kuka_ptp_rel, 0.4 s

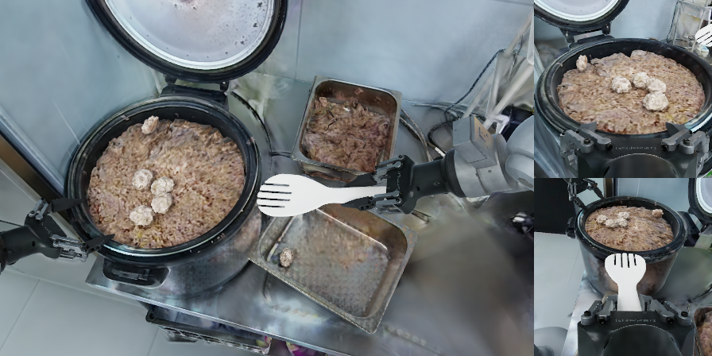R joints -97 -28 65 115 82 -24 -43, 410 -111 364, 19 70 -68, 97 -24 2, 33. L joints 151 -21 -111 -113 -62 25 46, 418 344 282, 58 -58 -56, -71 -71 0, 102. Camera 95 34 951, 51 -1 -86, -2 -100 0

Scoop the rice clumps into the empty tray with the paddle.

R: PTP_REL {A1 0.03, A2 -0.89, A3 0.58, A4 -0.31, A5 1.14, A6 -0.44, A7 0.20}
R: GRIP(0.0)
